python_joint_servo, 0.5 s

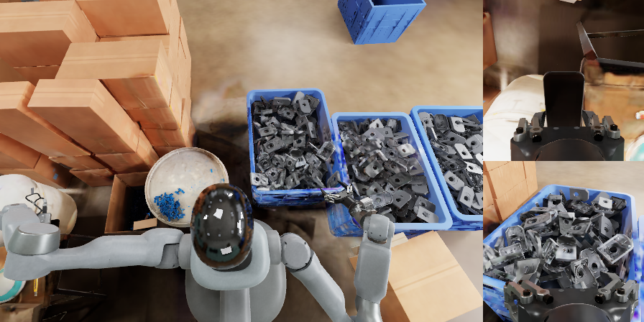R joints -132 51 112 122 52 -35 -51, 305 -459 547, 76 30 -58, 37 -93 1, 97. L joints 50 44 46 -80 -14 -22 27, 98 873 522, 3 43 -90, -98 -18 -11, 56. Camera -47 -39 1570, 42 0 -91, 1 -100 0
right.servo_j([-2.299, 0.885, 1.952, 2.131, 0.907, -0.606, -0.884])
right.gripper.move(0.097)
left.servo_j([0.880, 0.762, 0.803, -1.397, -0.246, -0.391, 0.473])
left.gripper.move(0.056)

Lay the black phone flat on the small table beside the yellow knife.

left.servo_j([0.683, 0.651, 0.930, -1.143, -0.082, -0.521, 0.598])
left.gripper.move(0.015)
